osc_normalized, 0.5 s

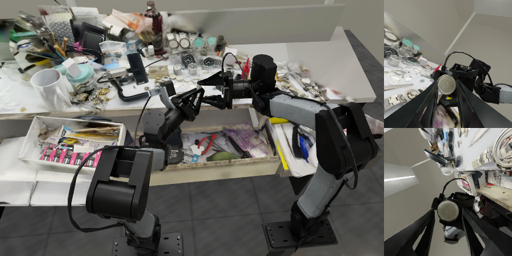R 356 35 282, 7 100 -4, -33 -1 -95, 52. L 354 51 280, 67 -70 26, -68 -43 59, 36. Camera -221 122 812, 63 -6 -77, -9 -100 0

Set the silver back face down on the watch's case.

[-0.002, 0.000, 0.003, 0.000, 0.000, 0.008, -0.06, 0.000, 0.002, 0.001, 0.000, 0.000, 0.000, 0.35]
